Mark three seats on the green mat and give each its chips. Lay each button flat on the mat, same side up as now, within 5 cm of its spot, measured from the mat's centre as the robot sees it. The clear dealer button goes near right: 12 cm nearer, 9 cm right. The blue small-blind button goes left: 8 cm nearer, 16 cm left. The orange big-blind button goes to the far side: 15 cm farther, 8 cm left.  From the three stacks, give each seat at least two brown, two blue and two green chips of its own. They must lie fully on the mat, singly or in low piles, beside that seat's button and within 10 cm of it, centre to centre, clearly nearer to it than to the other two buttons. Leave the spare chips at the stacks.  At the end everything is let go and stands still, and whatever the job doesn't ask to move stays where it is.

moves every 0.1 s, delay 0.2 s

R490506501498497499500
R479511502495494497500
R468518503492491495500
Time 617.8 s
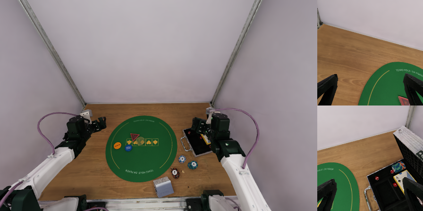C546 R563642354498552586597521490089 L412659365500544590596473513089

R461523504490489494500
R464521504491490493500
R466517505492491492500
R465514505493490491500
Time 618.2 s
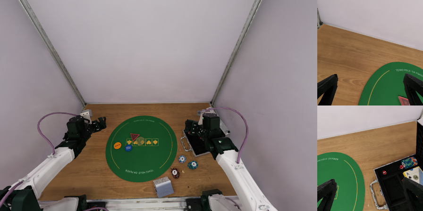C546 R550650354489560579599517501089 L412659365500544590596473513089

R464511507493490491500
R463509508494490492500
R463508508494490492500
R464509507494490492500
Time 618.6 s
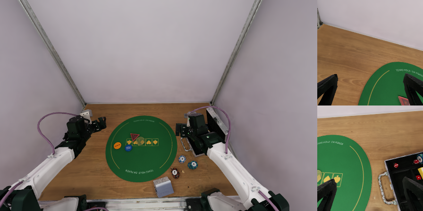C546 R539657354485569571599511510089 L412659365500544590596473513089

R463510507494489492495
R463511507494489492495
R462511507494489492500
R462512507493488492500
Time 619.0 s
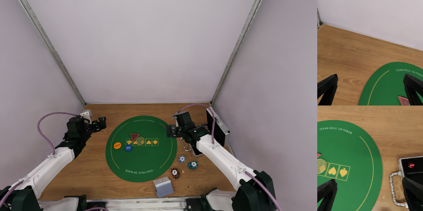C546 R525664355481577561597506523084 L412659365500544590596473513089

R461512507493488492500
R461512506493488492500
R460513505492487493500
R459514504492487493500
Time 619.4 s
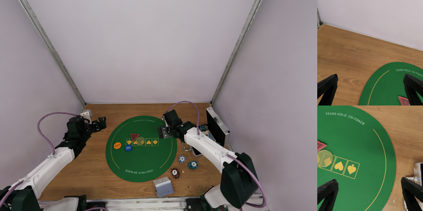C546 R515670357480583552595502533084 L412659365500544590596473513089

R460515504491487493500
R458516502491486493500
R458517500490486493500
R458517499490485494500
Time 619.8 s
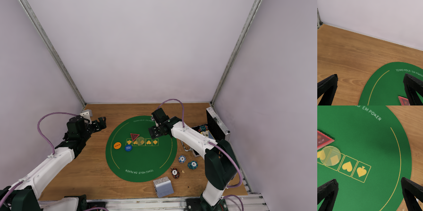C546 R501677359481589542590498544084 L412659365500544590596473513089

R459517498489485494500
R459518498489485493500
R460518497488485493500
R464519495489486493500
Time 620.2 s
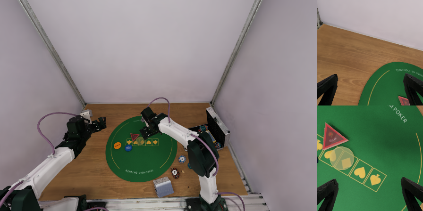C546 R489683360482593533584497554084 L412659365500544590596473513089

R472520492489487493500
R480517490490489494500
R485514491491490495500
R488509491493492496500
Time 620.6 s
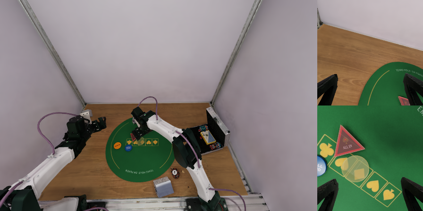C546 R476691362484596522576498565084 L412659365500544590596473513089

R492508491494494497500
R496508491496495497500
R497508491496496498500
R497508493497496498500
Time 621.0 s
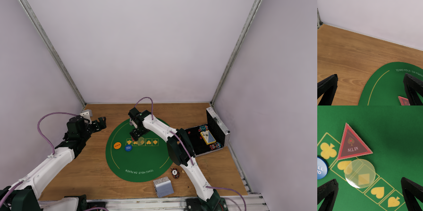C546 R474694361486598517573499568084 L412659365500544590596473513089

R497509494497496499500
R497510494497496499500
R497508494498497499500
R497506495498497499500
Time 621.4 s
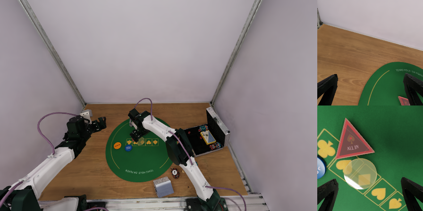C546 R474697361487598515572499569084 L412659365500544590596473513089

R497506495498497499500
R497506495498497499500
R497505495
R497503495
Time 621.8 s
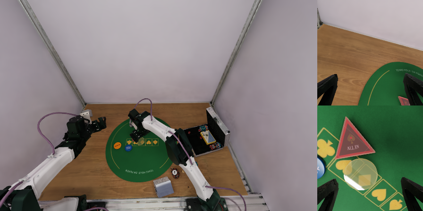C546 R474698360487598514572499570084 L412659365500544590596473513089

R497502496
R498501496
R499499498
R500498499
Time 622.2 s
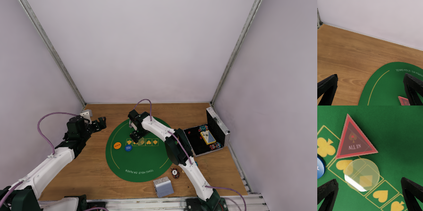C546 R473699359487598513570499571084 L412659365500544590596473513089

R500497500
R500497501
R500498501
hold
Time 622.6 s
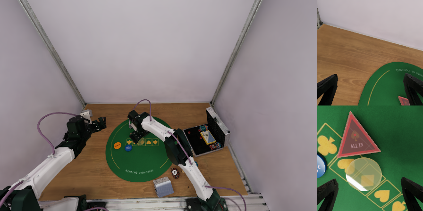C546 R473699359488598513570500571084 L412659365500544590596473513089

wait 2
R498506497
R495512495
R494518494
R495523494
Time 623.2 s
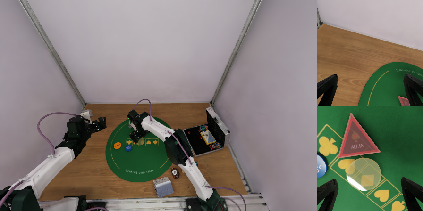C546 R473698359487598513570500571084 L412659365500544590596473513089

R497522497
R499520500
R500514502
R500511501
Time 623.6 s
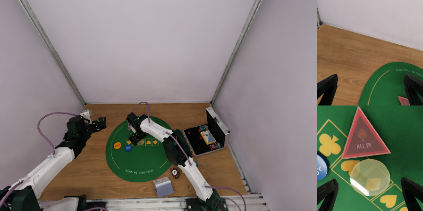C546 R471703357487598512569500573084 L412659365500544590596473513089

R501509501
R501509500
R502509499
R502509499
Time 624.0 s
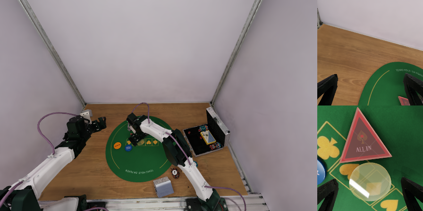C546 R471704358487598513569500573084 L412659365500544590596473513089

R502509499500503500495
R502508499500503500495
R502506499500502500494
R500500501501501500494
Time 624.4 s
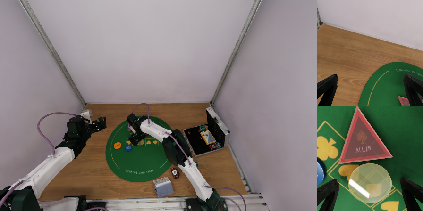C546 R472706357487598512569500572080 L412659365500544590596473513089

R499498502501501501494
R500498501501500500494
R500498500500500500494
R501498500500500500494
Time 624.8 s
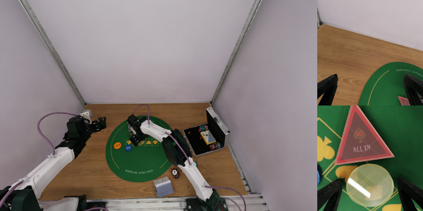C546 R471706357487598513570500571073 L412659365500544590596473513089

R500498500500500500494
R500498500500500500494
R501498500500500500494
R500498500500500500494
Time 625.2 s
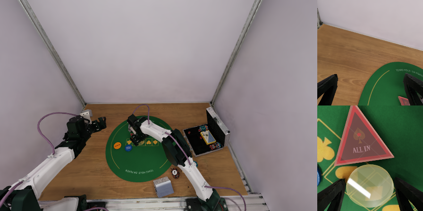C546 R471706357487598513570500571064 L412659365500544590596473513089

R500498500500500500494
R500498500500500500494
R500498500500500500495
R500498500500500500495
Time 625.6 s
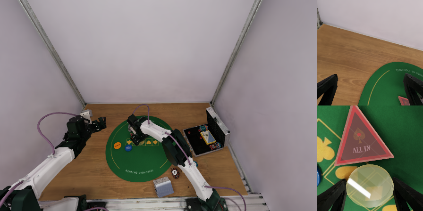C546 R471706357487598513570500571059 L412659365500544590596473513089

R500488500500500500507
R500477500
R504466495
R506459491
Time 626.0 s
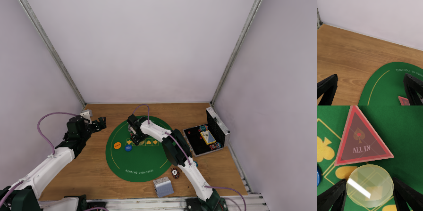C546 R472706357488599512570500571059 L412659365500544590596473513089

R516466479501499501500
R523471470
R524479467502498502500
R519486471504498503500
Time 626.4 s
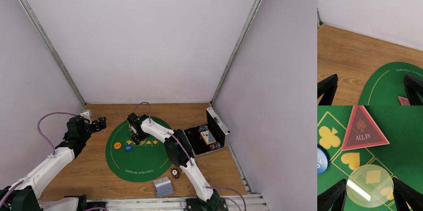C546 R477699351490599510570500571059 L412659365500544590596473513089

R516493474505498504500
R517498474505498504500
R518499473504499505500
R518497474505499505500
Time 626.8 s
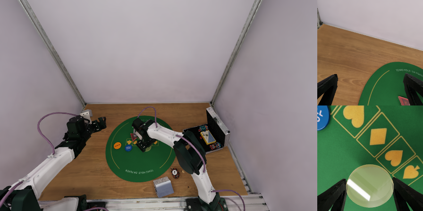C546 R485698341491599509569500572059 L412659365500544590596473513089

R516496475505499505500
R508495485505499505500
R505498489505499505500
R504503492505500505500
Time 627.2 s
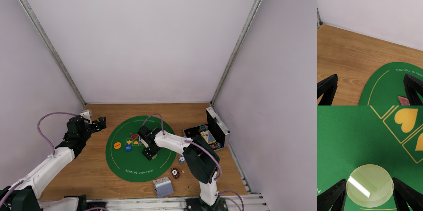C546 R495700329490599509568500574059 L412659365500544590596473513089

R508507489503500503500
R506504490503499503500
R501500496504499504500
R498501499504500504500
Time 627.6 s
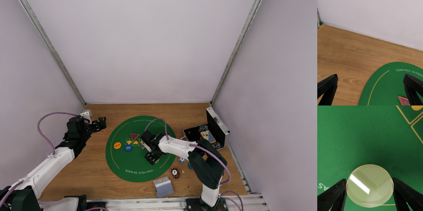C546 R498702326490599509568500574059 L412659365500544590596473513089

R497503501504500503500
R496505502503500503500
R497506502503500502500
R498507503502500502500
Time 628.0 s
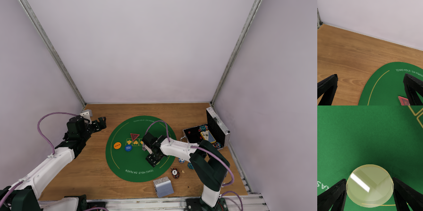C546 R499704324488599510567500574059 L412659365500544590596473513089

R498508503
R499507502
R499506502
R500506501
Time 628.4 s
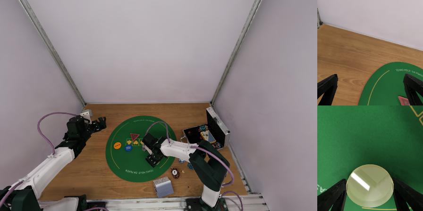C546 R498705325487598512567500574059 L412659365500544590596473513089

R500505501
R500505501
R500505500
R501505500
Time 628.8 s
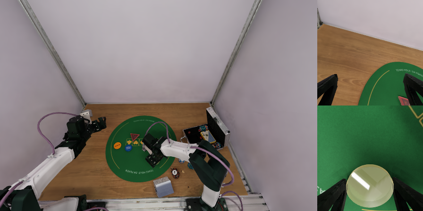C546 R498705325486598512567500574059 L412659365500544590596473513089

R501504500
R501503500
R500502501
hold
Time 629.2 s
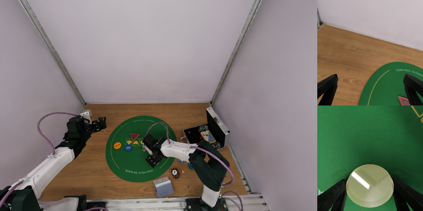C546 R498706325486598512567501574059 L412659365500544590596473513089

hold
hold
hold
R500499500500500500519
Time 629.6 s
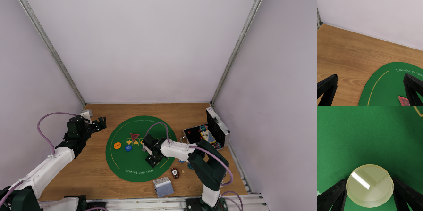C546 R498706325486598512567501574059 L412659365500544590596473513089

R500499500500500500519
R501500502501500499514
R504500505
R504500505
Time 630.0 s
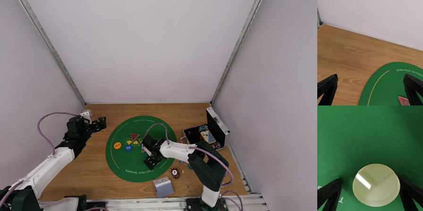C546 R497706323485598511566502575076 L412659365500544590596473513089

R504500505
R504494505
R504489505
R504481505 L508506495494504503500
R503474504 L516513491488507505500
R501465497499506501500 L524519486483511508500
R503460491498511501500 L530519485480513510500
